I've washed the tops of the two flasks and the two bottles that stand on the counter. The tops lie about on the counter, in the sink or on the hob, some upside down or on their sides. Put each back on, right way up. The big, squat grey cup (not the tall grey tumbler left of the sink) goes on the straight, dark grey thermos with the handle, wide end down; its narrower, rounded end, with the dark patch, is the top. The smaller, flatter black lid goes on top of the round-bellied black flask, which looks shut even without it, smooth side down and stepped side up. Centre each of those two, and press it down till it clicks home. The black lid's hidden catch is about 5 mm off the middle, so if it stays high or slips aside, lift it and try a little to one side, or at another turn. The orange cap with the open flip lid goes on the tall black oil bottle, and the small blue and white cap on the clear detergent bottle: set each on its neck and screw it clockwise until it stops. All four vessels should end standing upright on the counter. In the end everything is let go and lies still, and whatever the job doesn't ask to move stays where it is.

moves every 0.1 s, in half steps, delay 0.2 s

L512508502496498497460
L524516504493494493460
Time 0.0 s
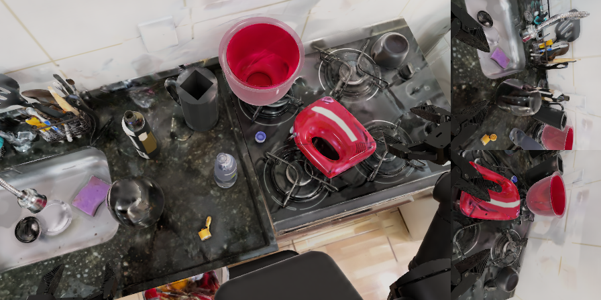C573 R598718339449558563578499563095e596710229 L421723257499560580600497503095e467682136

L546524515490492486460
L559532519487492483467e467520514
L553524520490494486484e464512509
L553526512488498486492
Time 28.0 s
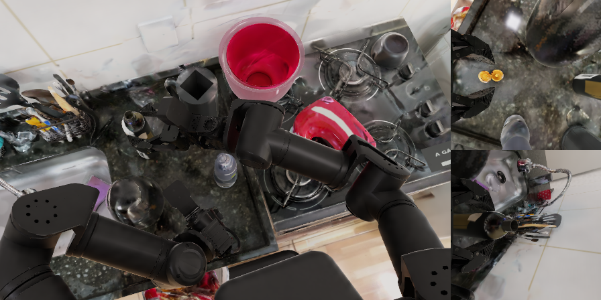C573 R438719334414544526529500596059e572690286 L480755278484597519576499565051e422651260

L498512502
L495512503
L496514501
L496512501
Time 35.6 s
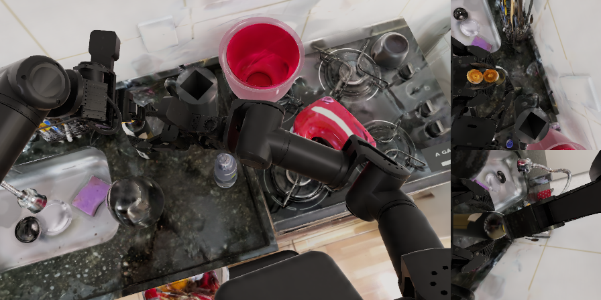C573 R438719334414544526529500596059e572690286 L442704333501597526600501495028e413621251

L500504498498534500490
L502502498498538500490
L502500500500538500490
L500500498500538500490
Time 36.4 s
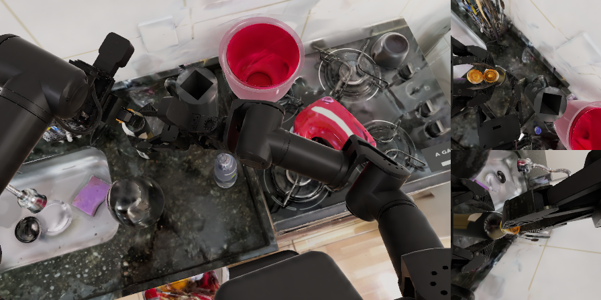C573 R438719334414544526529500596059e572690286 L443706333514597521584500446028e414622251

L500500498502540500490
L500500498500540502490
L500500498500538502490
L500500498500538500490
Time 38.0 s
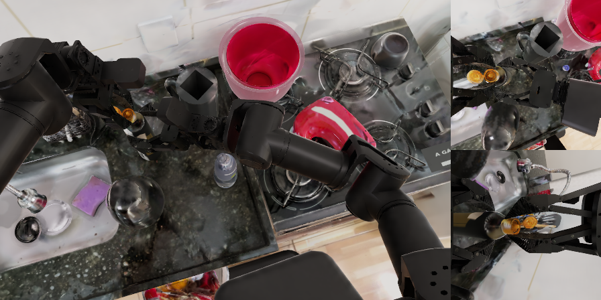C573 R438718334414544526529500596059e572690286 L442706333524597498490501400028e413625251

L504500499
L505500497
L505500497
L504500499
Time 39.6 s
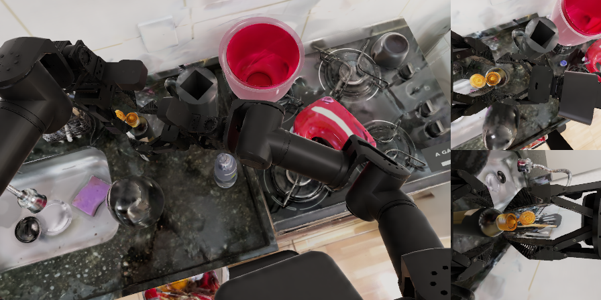C573 R438719334414544526529500596076e572690286 L444706332525597496488499401051e413626251

L493500503
L496500501
hold
R509494498 L496490501
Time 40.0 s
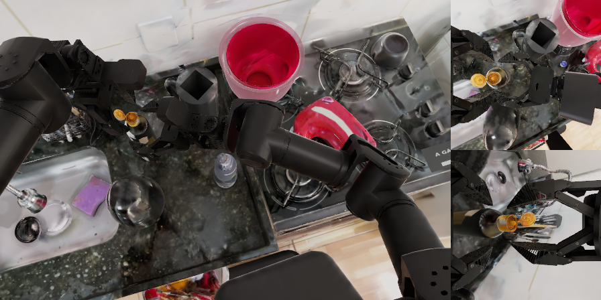C573 R438719334414544525528500596082e572690287 L443706333525597497488500401060e413626251

R518490493 L494482501
R520490494 L493478503
R520492494 L495480503
R518492493 L498480502
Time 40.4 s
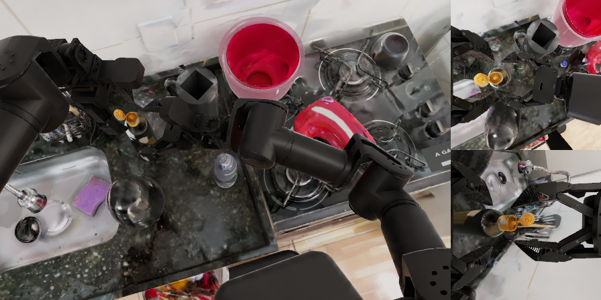C573 R440717333414544525528499596082e574689287 L442704333525597497488500401060e412625251

R516492493 L498480502
R516494493 L498482502
R513494494 L498484502
R513496496 L498486502
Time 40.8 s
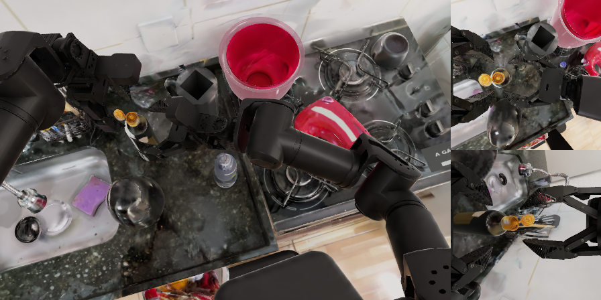C573 R444716332414544525528499596082e577689287 L442701333525597497488500401060e413624251

R511494496 L498486502
R511496494 L500488500
R509496494 L500488500
R509498496 L500488500
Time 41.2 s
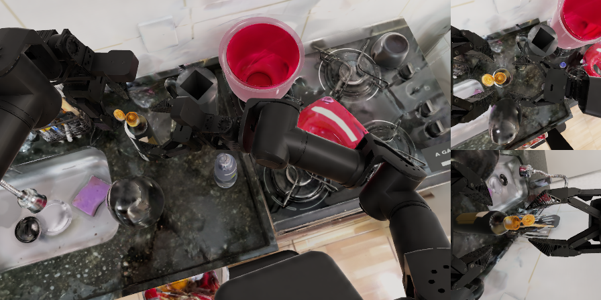C573 R446715332414544525528499596082e580689286 L441699333525597497488500401060e413623250

R505498497 L500490500
R505498497 L500490502
R507496495e511494504 L500490500
R509496496e513494505 L500490500
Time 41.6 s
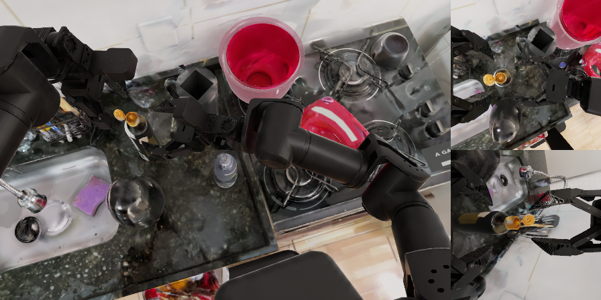C573 R447714331414544525528499596082e581689286 L441697333525597497488500401060e413622250

R509494496 L500488500
R507492495 L500488500
R509494496 L500488502
R509496496 L500488502
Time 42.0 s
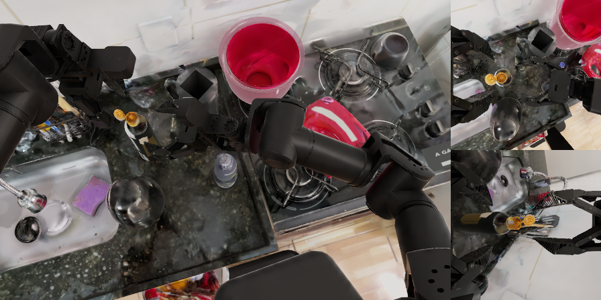C573 R449713331414544525528500596082e583689287 L440695333525597497488500401060e413622250

R507498495 L500492500
R503500496 L502494500
L502498500
L504498501
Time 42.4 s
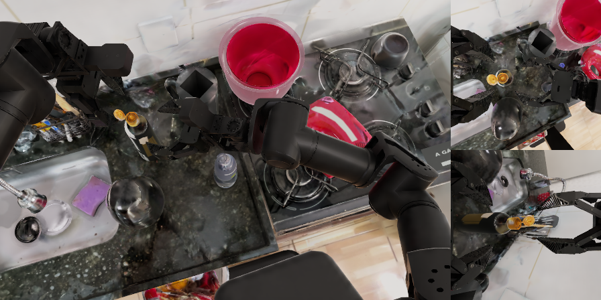C573 R450712331414544525528499596082e584688287 L440694333525597497489500401060e413622250

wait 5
R504498501500502502500e504500499
R513494507498506502500e514496501
R528488513498510502500e526488505
R543480520498512502500e539480507
R558474527496516501500e551472510
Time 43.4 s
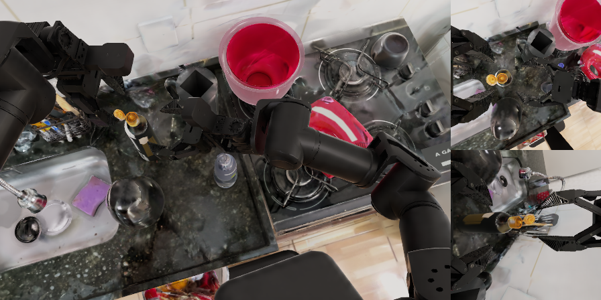C573 R453712331415544528532502595082e588687287 L440694333525597497488500401060e413622250

R572472530496520499500e560464507
R584472530494524497500e568458507
R595474526491526496500e573452502
R603478524491528494500e576448498
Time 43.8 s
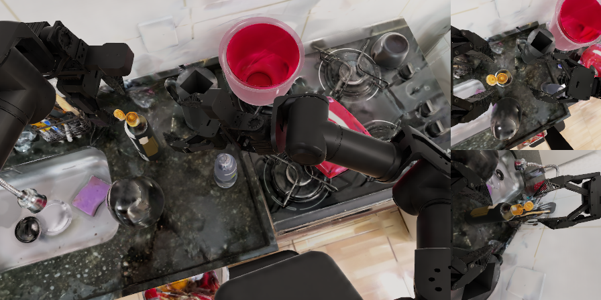C573 R466707336419546537545507589082e598681288 L440694333525597497488500401060e413622250

R612482519490530490500e577444492
R618488510488530488500e574442487
R619488504486530485500e570442483
R619496496487530483500e565442480
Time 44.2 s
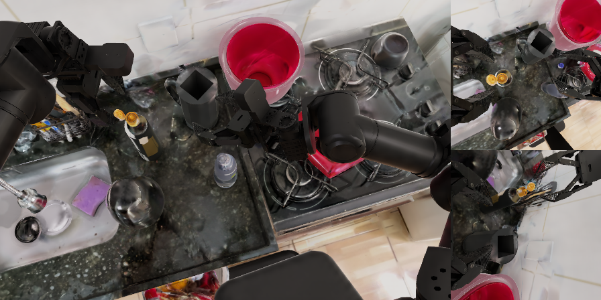C573 R488704338431554548563512577082e613671287 L440694333525597497488500401060e413622250

R614496491487528483500e559444477
R607500483487526483500e552450473
R597500484489522484500e543456476
R579500482490518486500e535462478
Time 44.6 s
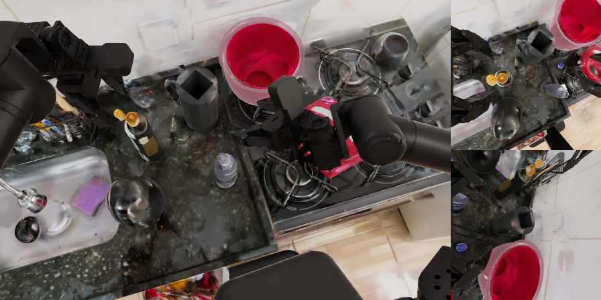C573 R508704336447566553577512563082e623662283 L440694333525597497488500401060e413622250

R559496489494514489500e523472484
R534498492497508493500e514482490
R514498501e507492495
R504498503
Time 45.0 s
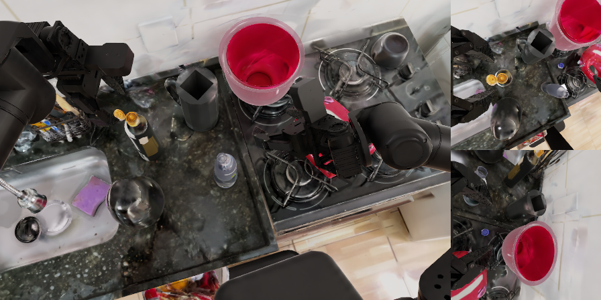C573 R523705332460574554585508552082e629655279 L440694333525597497488500401060e413622250

hold
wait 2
R500518510496508499500e491514506
R497572526489524496500e466548520
R495640526479540490500e436588527
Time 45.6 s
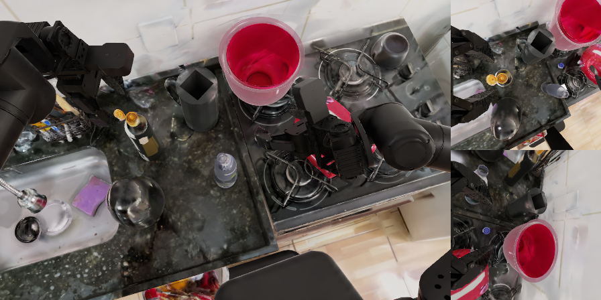C573 R524705333462575555586507550082e627658280 L440694333525597497488500401060e413622250

R494688497471546482500e415612521
R493688464469540480500e413608508
R490632453478524486500e437576498
R491560470489510494500e472534497
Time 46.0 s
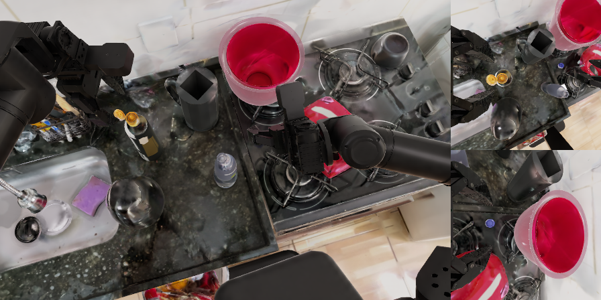C573 R525731337485584552597503523082e618670283 L440694333525597497488500401060e413622250

R496516491
hold
hold
hold
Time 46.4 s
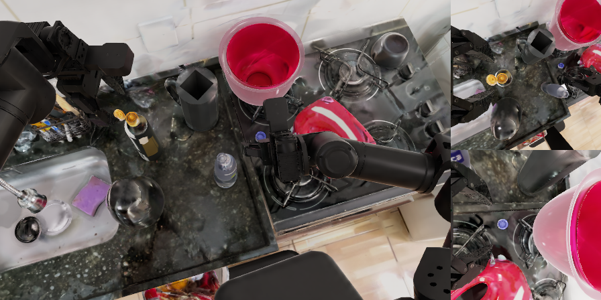C573 R524743332492588547599500516082e612678283 L440694333525597497488500401060e413622250

R499508506500500500468
R496514509502500500468
R496520509502498498474
R495522507500498500489
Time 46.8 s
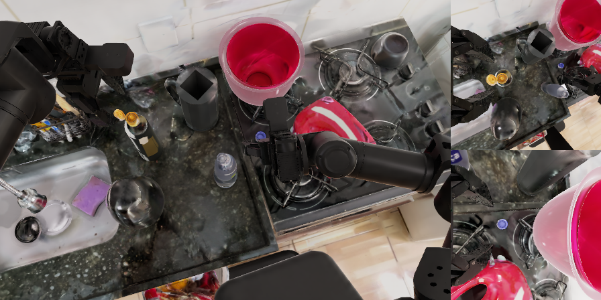C573 R524744334492588547599500516061e611679283 L440694333525597497488500401060e413622250

R497522507
R499520508e494492509
R499518504e496490509
R500510508
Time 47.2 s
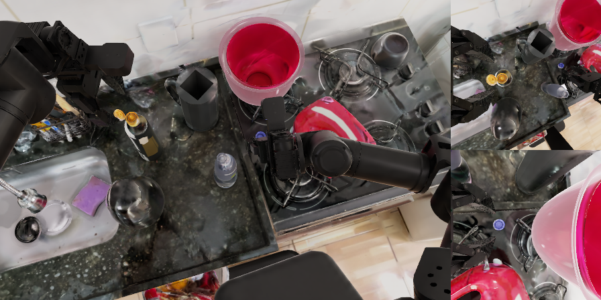C573 R523748335492588547599501516051e610679283 L440694333525597497488500401060e413622250

R500510508
R499512508
R497512506
R499510504
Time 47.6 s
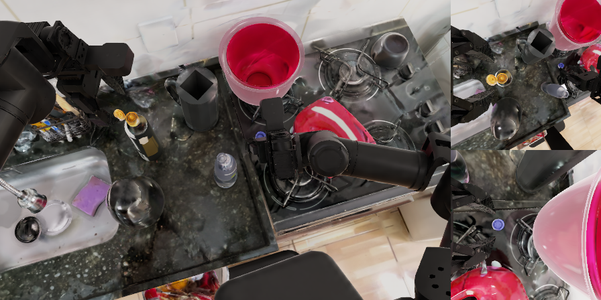C573 R523751336492588547599500516051e609678284 L440694333525597497488500401060e413622250

R499510504
R499508504
R498508502e496492509
R498508502e496492509
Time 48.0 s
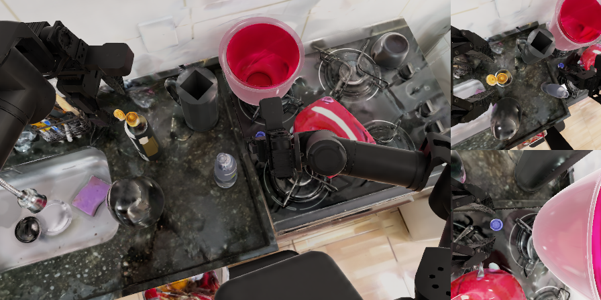C573 R523752337492588547599500516051e609679284 L440694333525597497488500401060e413622250

R501506506
R502508509
R501508506
R499508504
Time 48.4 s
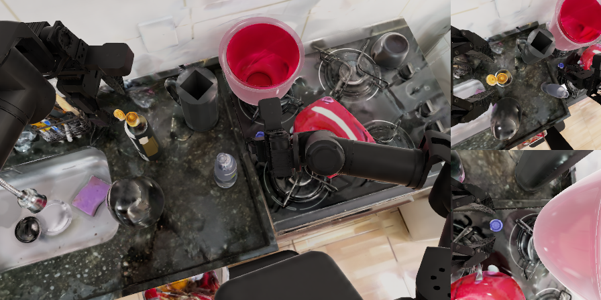C573 R522754338492588547599500516051e608678285 L440694333525597497488500401060e413622250

R497508504
R497510506
R497508504
hold
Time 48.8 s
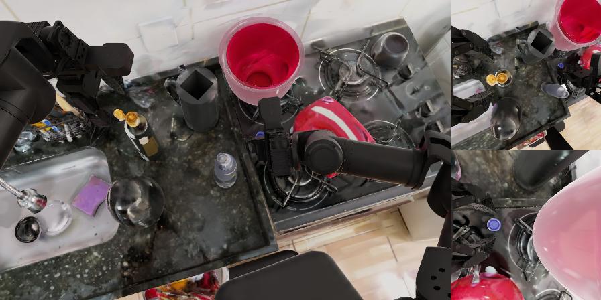C573 R522755339492588547599500516051e608678285 L440694333525597497488500401060e413622250

hold
hold
hold
R500500500500500500460
R500500500500500500460
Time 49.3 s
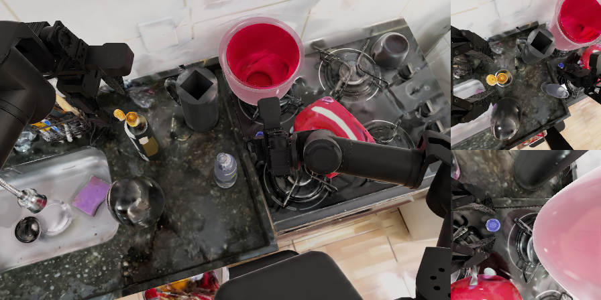C573 R522756339492588547599500516051e607679286 L440694333525597497488500401060e413622250

R500500500500500500460
R500500500500500500472
R500500500500500500472
R500500500500500500472
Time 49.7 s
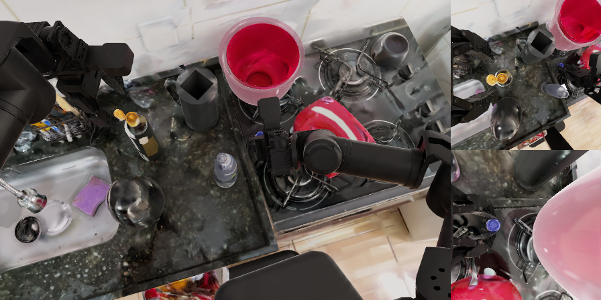C573 R522756339492588547599500516029e607678286 L440694333525597497488500401060e413622250

R500494500
R500488500
R500478500
R502468502
R502474502
R500480502
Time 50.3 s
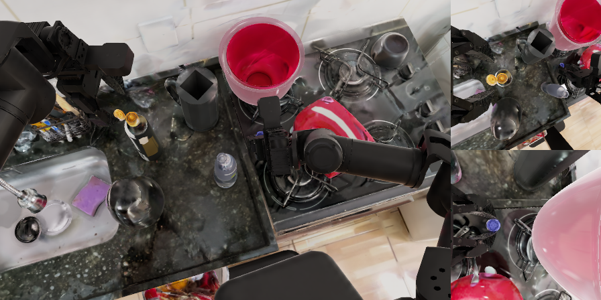C573 R522754339492588547599500517029e608678286 L440694333525597497488500401060e413622250

R500484500
R500486502
R502492502e501490506
hold
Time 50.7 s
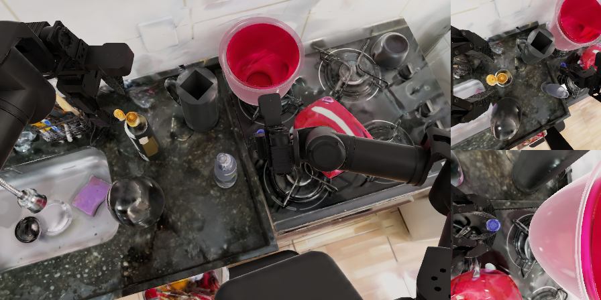C573 R522751339492588547599500517029e608677286 L440694333525597497488500401060e413622250

hold
hold
hold
hold
